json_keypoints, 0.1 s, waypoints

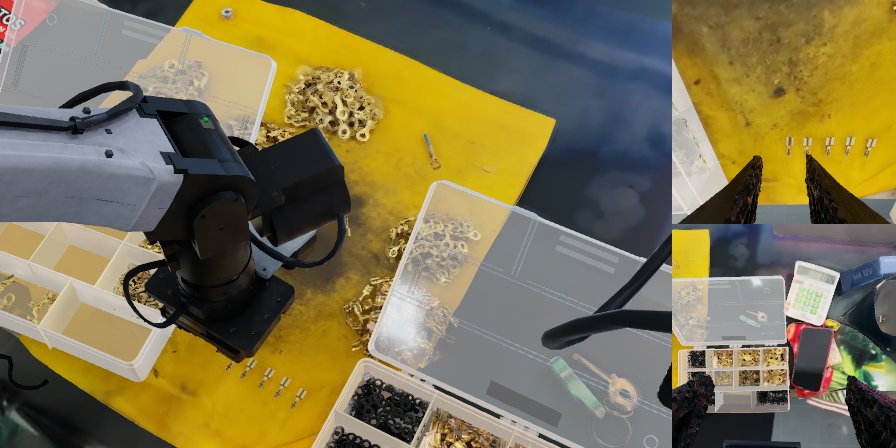R 281 -276 306, 47 1 -88, 1 -100 0, 94. L 247 89 38, -1 2 -100, -2 -100 -2, 33. Camera 18 -161 739, 45 28 -85, 52 -86 -1
{"right": {"points": [224.2, -276.6, 411.2, 280.4, -218.9, 305.5, 281.7, -332.8, 305.5]}, "left": {"points": [248.4, 87.3, 157.9, 246.3, 63.0, 37.5, 247.6, 115.6, 38.4]}}

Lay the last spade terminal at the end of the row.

{"right": {"points": [224.0, -276.6, 411.4, 280.3, -218.9, 305.8, 281.6, -332.9, 305.7]}, "left": {"points": [312.9, 81.2, 166.7, 301.8, 57.4, 46.7, 322.2, 106.0, 46.7]}}
